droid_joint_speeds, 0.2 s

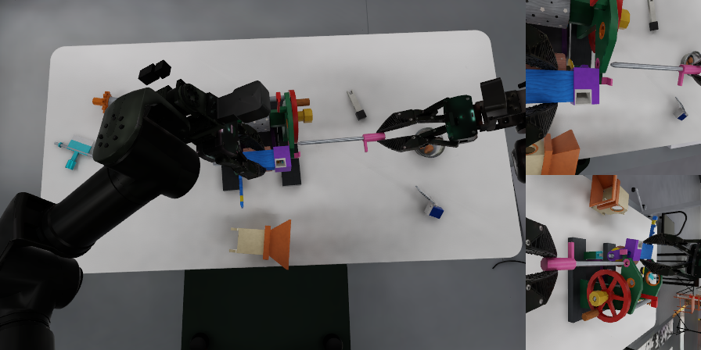R joints -47 -52 50 -59 -36 -14 85, 476 -253 169, -4 86 -50, 100 5 0, 16. L joints -55 27 -54 -104 -2 69 -81, 433 -1 172, -14 -52 -84, -98 -4 19, 38. Camera 284 -8 867, 17 1 -99, -3 -100 -1

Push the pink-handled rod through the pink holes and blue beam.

[0.00, 0.00, 0.00, 0.00, 0.00, 0.00, 0.00, 1.00, -0.07, -0.04, -0.01, 0.20, 0.00, -0.12, -0.02, 0.74]
